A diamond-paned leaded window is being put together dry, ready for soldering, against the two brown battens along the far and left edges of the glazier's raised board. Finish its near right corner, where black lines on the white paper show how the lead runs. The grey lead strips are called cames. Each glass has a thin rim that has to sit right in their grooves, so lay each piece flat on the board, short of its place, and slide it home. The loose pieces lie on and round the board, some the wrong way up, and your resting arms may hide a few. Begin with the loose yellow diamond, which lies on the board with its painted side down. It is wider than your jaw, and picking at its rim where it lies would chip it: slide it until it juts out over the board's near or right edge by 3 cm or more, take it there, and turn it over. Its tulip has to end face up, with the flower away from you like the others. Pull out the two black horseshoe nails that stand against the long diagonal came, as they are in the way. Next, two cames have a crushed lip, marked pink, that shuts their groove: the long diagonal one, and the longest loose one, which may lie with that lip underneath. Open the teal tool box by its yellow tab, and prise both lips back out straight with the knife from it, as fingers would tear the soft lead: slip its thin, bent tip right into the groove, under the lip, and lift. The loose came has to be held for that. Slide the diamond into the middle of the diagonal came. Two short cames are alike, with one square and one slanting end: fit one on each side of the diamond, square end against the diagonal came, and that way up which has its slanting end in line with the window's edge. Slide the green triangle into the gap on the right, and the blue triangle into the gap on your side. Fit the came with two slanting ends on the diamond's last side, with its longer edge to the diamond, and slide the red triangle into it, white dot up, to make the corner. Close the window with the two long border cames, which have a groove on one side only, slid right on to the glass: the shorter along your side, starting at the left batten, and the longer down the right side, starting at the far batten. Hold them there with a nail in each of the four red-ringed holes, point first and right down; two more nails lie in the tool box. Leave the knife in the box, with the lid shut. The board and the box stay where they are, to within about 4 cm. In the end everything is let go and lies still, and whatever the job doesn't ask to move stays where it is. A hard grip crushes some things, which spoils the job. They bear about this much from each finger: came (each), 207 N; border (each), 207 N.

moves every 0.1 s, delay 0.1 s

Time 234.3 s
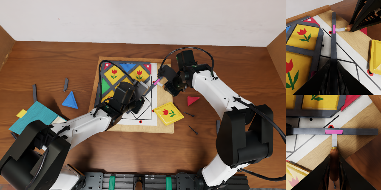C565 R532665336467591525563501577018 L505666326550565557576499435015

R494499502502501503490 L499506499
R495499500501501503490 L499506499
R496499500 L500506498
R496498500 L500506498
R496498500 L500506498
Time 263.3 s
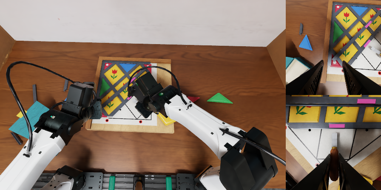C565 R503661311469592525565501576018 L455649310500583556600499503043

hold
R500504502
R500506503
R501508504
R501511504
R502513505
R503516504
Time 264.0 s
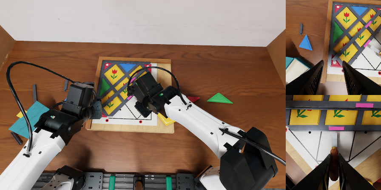C565 R502661312468591527565501576018 L455649310500583556600499503043

R503516503
R504516502497500498490
R504513502
R504512501
R505512502498500498490
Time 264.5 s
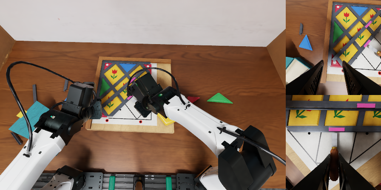C565 R501663313467591527565501576018 L455649310500583556600499503043

R505512502498500498490
R505510502
R503505502
R502502501
R501503501
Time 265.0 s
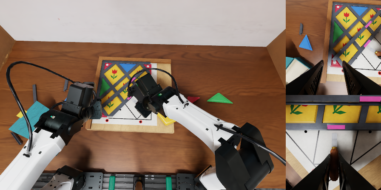C565 R502665313468591525565502576018 L455649310500583556600499503043

R501503501
R501503500
R502503500
R502503500
R502503500
R502503500
R502503499
R502503499
R502503499
R502503499
R501499500
R501495500
R498496502
R495496504
R495496505
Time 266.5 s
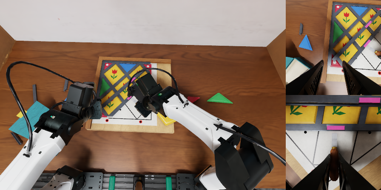C565 R502665313468591525564502576018 L455649310500583556600499503043

R494496506
R492497507
R492497506
R493497505501500501490
R493498505502500502490
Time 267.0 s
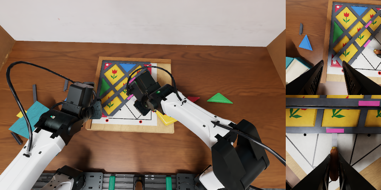C565 R501665315468591525564502576018 L455649310500583556600499503043

R492498506503500503490
R491499506504500504490
R494499503503500503490
R494499503502500502490
R494498503
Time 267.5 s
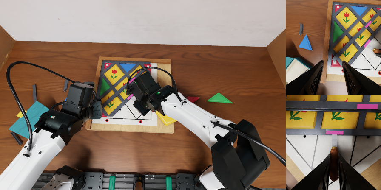C565 R500665315467590527564501576018 L455649310500583556600499503043

R494498503
R494498503
R494498503
R494498503
R494498503
R494496503500500500490
R494493503499500499490
R493491504497500498490
R493489504497500497490
R493487503497500497490
R494486503498500496490
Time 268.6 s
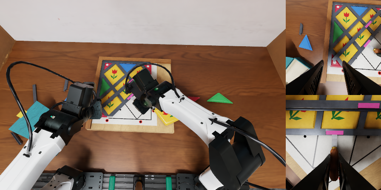C565 R500664315470593522564502576018 L455649310500583556600499503043

R493485503498500496490
R493483503499500497490
R493482504500500497490
R493481505500500497490
R492482506
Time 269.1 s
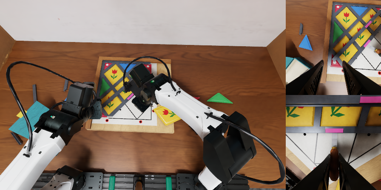C565 R501663315477596515565504576018 L455649310500583556600499503043

R490482507504500501490
R490482505504500502490
R490483505504500502490
R490483504504500502490
R490483504504500502490
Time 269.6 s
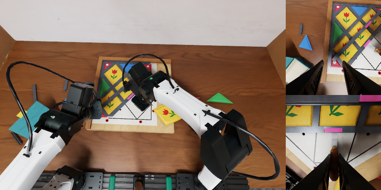C565 R501662316479597514565503576018 L455649310500583556600499503043

R491486503504500502490
R493489502503500502490
R493489503503500503490
R494490503502499503490
R494490503502499503490
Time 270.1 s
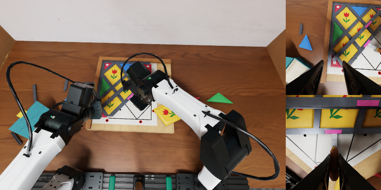C565 R501661316481597515566501575018 L455649310500583556600499503043

R494490503502499503490
R494491504502499503490
R495495502503499503490
R501505497
R513519487496500497490
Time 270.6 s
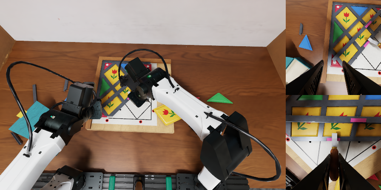C565 R497656319475594521565500576018 L455649310500583556600499503043

R517526483494500495490
R522525480494500495490
R524521478494500495490
R526517477494500495490
R526516478495500495490
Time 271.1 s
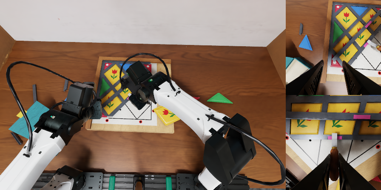C565 R498658317474594521565501576018 L455649310500583556600499503043

R526517478495500495490
R527518479495501495490
R525519482495501495490
R522519486494501495490
R520514488494501494490
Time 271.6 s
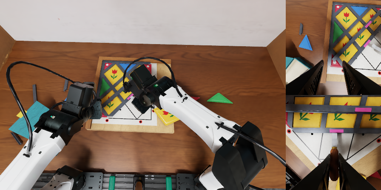C565 R501657313473594521565501576018 L455649310500583556600499503043

R521508488494501494490
R520502489495501495490
R518495492497501496490
R516496495498501497490
R515502496497501497490
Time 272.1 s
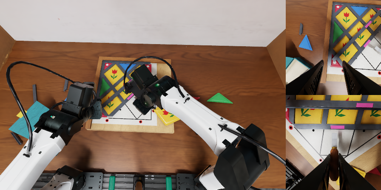C565 R502655311475595519564502577018 L455649310500583556600499503043

R516509495496501496490
R516511494496501495490
R516512494496501495490
R516512494496501495490
R514511496497501496490
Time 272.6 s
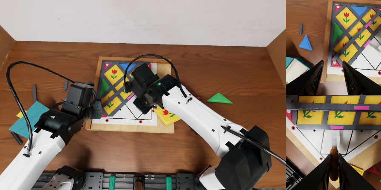C565 R503654311475595519564502577018 L455649310500583556600499503043

R511510495497501497490
R508509494497500497490
R505506496
R502503498
R502502499
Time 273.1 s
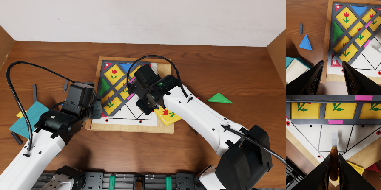C565 R505656310477596517565502576018 L455649310500583556600499503043

R501502500
hold
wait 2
R500488500503501502490 L479497498498495500500
R500476500506501504490 L458494496495490501500
R495477498509511503490 L443492496494487501500
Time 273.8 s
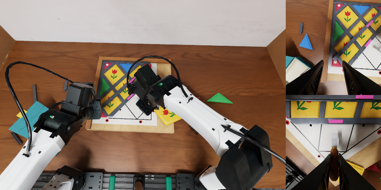C565 R506655310477596517565502576018 L452650309498585553600499506043

R490483495510522501490 L441485500497487500500
R484498491510534500490 L443483501498488499500
R481506489511542500490 L443485500497489498500
R483508491515547504490 L443488500497490498500
R484506495520550507490 L443488500498490497500
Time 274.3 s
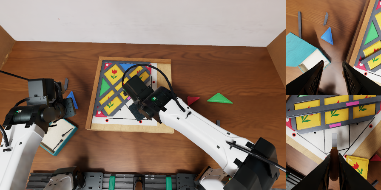C565 R500652305483592535583494556018 L425649306486590542595501531043

R487516496521548511490 L464489501499495498500
R487525498523546514490 L484490503
R495531499517536510490 L497490504503503500500
R501529500512526506490 L497490504503502500500
R503515503509516504490 L497490504
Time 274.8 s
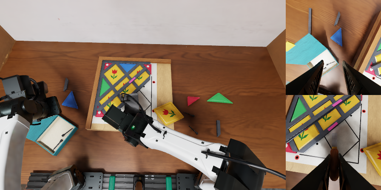C565 R492660302495580559599499510018 L414648305485591538593499537043

R501507503506509502490 L496490504
R499509502504505500490 L497492503
R497514501503503499490 L498496501
R498515500502502498490
R499512498
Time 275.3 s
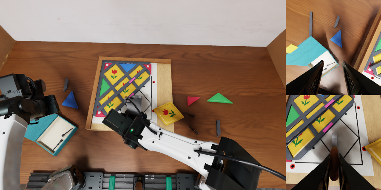C565 R493663303498577563600502500018 L414646306486591540593499537043

R498507499
R497505499
R497505499
R497506499
R498505499
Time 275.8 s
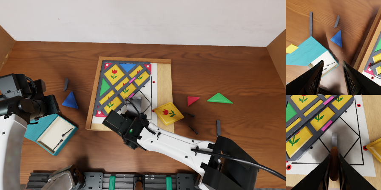C565 R493665303499577564600501499018 L413646306486591540593499537043

R499503500
hold
hold
hold
hold
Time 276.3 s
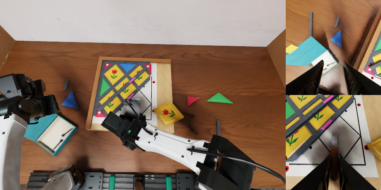C565 R493666303501576565600500499018 L413646306486591540593499537043

R499500500500500501523
R499500500500500501523
R500490500501500503519
R501481499502499505500
R501472499504500508500
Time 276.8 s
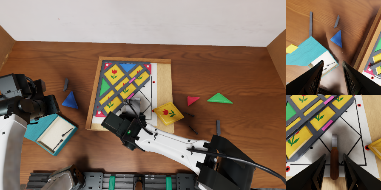C565 R493665303500576565600501498040 L413646306486591540593499537043

R500463499505499510500
R500471500504499508500
R501483499502499505500
R513485501498490491500
R524480504495480479500
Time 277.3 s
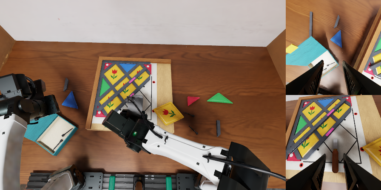C565 R493658303495573568600507499040 L413646306486591540593499537043

R530478507492471472508
R528477512491466472508
R526481512490462473508
R526485510488459473500
R527486509487457474506 L523503505500503502500
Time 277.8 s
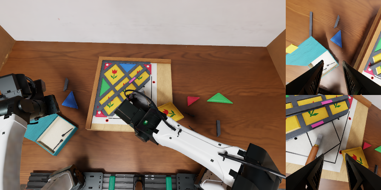C565 R508656305506582557590471532051 L413646306486591540593499537043

R527486509486456475500 L547506510500506503500
R527485509486454478507 L564509511501508504500
R527485509485452479505 L564514507501505504500
R527485509485451482506 L561518502501503504500
R526486509485449484500 L560518500502502504500
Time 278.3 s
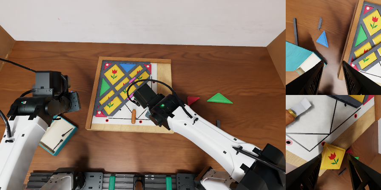C565 R524656308512590542550458576061 L436646312490589545598500521043

R527486508485448487500 L560519497503501504500
R527486507485447488500 L559522495504501504500
R526486508486446491500 L558523492505501504500
R526486508487445493500 L557522490505502504500
R526492508487443496500 L556521488506502503500
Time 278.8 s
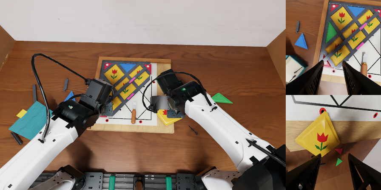C565 R540655312513595527492474596063 L467649312496584554600500507043

R527498508488442497500 L556520487507503502500
R514499506492456500500 L556521484509503500500
R501498503495471502500 L555523482509504500500
R493495501497483504500 L531521486506501502500
R494494502499491504500 L506519492502498504500
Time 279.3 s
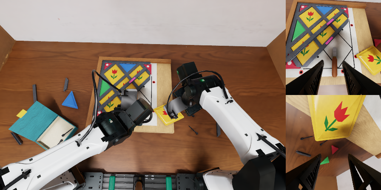C565 R550656314508598519445488583063 L496652306508577563600495494043

R495494503500495505500 L493514497501496504500
R496494503500497505500 L492512498501497504500
R497495502500498504500 L493513497501498505500
R497497501 L493513497500498505500
R498498500 L494511498500499504500
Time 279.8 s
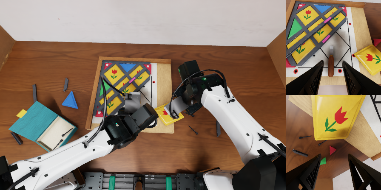C565 R548655315504598519440487579063 L496654305505576564600496497043

L497507498
L499503498
hold
hold
hold
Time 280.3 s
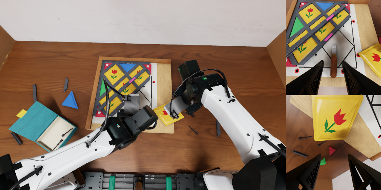C565 R548654315503598519440487579063 L495656305503576565600499498043

hold
L502509501
L503515501
L501519501
L500514500
L500511500
L500510500
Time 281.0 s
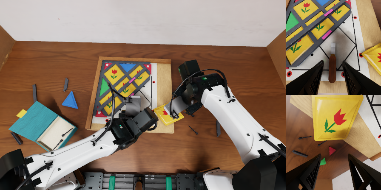C565 R548654315503598519440487579063 L496661306503576565600498497043

L500510499
L499510499
L500509500
L500509500
L500507500
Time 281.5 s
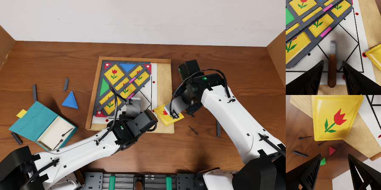C565 R548654315503598519440487579063 L496665306503576565600498497043

L499504500
hold
hold
hold
L500501500500501500460
L500501500500501500460
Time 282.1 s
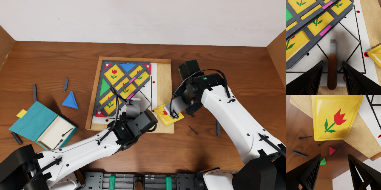C565 R548654315503598519440487579063 L496666306503576565600498497032

L500501499499501500481
L500501499499501500483
L500501499499501500483
L500501499499501500483
L500486499502501496490
L500471499505501491490
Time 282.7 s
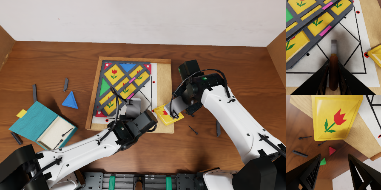C565 R548654315503598519440487579063 L496666306503576565600499497018

L485461505501502496490
L470456511497503503490
L456464519491505509490
L454466523489508509490
L449474519487512508490
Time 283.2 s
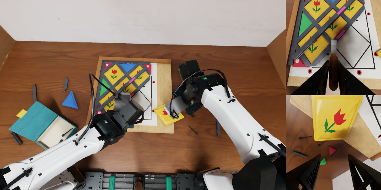C565 R548654315503598519440487579063 L482659307497582557600505496018

L448480515486515506490
L447482509486518502490
L448482507487519499490
L448482502491521494490
L449482500494521491490
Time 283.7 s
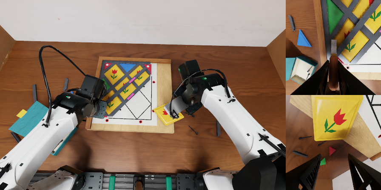C565 R548654315503598519440487579064 L453658308494595532598511486018

L449483494499522488490
L450482493503522486490
L451482489510522485490
L452481487515521485490
L454482483522520487490
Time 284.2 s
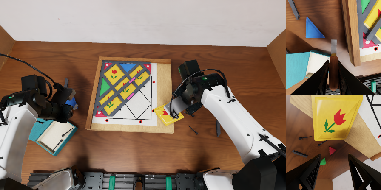C565 R548654315503598519440487579064 L426657300512597523597494475018

L455484481527519489490
L464501482529517493490
L473519484528515496490
L482536486526512499490
L484544488525509500490
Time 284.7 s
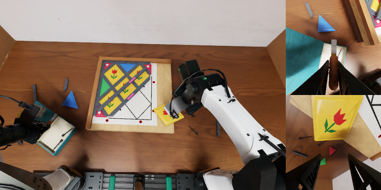C565 R548654315503598519440487579064 L406661289525586544593491464018

L493527495518507500490
L501507501512506499490
L501492507510504501490
L498492507507501500490
L498493505506500500490
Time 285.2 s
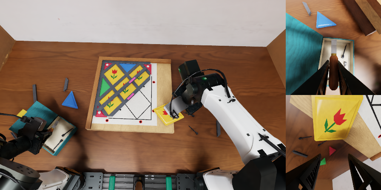C565 R548654315503598519440487579064 L404672285529579554590497457018

L498494505505499500490
L498495504504499500490
L499496503
L499497501
L499498501
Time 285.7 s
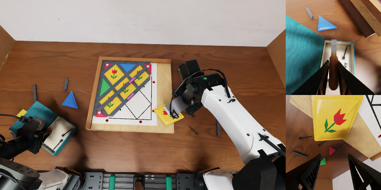C565 R548654315503598519440487579064 L404671286529577557590498457018

hold
hold
L500510500
L500519500
L504520498
L507521497498500496490
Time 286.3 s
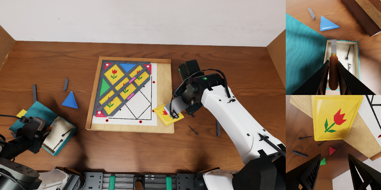C565 R548654315503598519440486579064 L402673287526576559590503457018

L505520498498500496490
L505518498498499496490
L505516498498499496490
L505514498498499497490
L505513498498500497490
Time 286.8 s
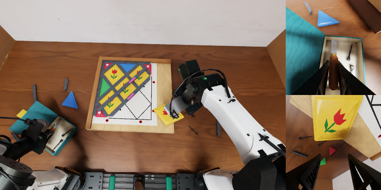C565 R548654315503598519440486579064 L402679287526576559590502457018

L506513498498500496490
L505514498498500497490
L505514498498500497490
L506512498498500497490
L506509498498500497490
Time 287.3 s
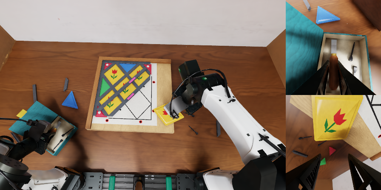C565 R548654315503598519440486579064 L402682287526576559590502457018

L506507498498500497490
L505506498498500497490
L505506498498500497490
L504504498
L503502499
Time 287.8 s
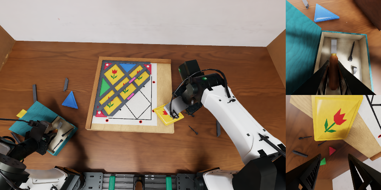C565 R548654315503598519440486579064 L403683287528576558590500457018

L502501500
hold
hold
hold
R501511501496501499500 L500501499500500500514
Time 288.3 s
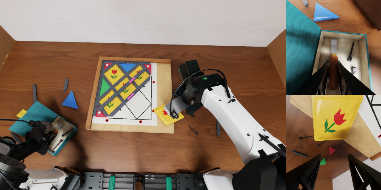C565 R548654315503598519440486579064 L403684287528576558591499458018

R501521502492501498500
R501527502490501497500 L500501499500500500509
R502531501489501497500
R502527500491501498500 L500492500502500505500
R501523500492501498500 L499484500504500510500
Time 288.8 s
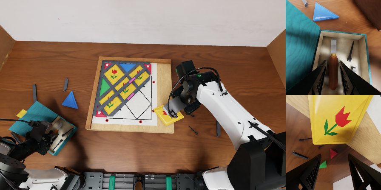C565 R548660315505599511441494580064 L404684286528576558591499458029

R500517500494501498500 L497477501505500513500
R500512501496500499500 L495476502505500514500
R500509501497500499500 L496481501504500511500
R500508500 L498488500502500507500
R500508500 L498490500502500506500
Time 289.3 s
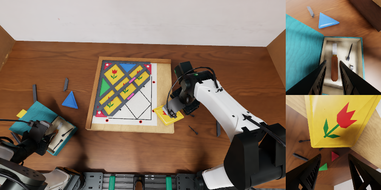C565 R548663315506600507441498581064 L403677287518576563590514458029

R500508500497500499500 L499490499502500506500
R500507500 L499489499502500507500
R500504500 L499488499502500507500
L499489499502500507500
L499490499501500506500
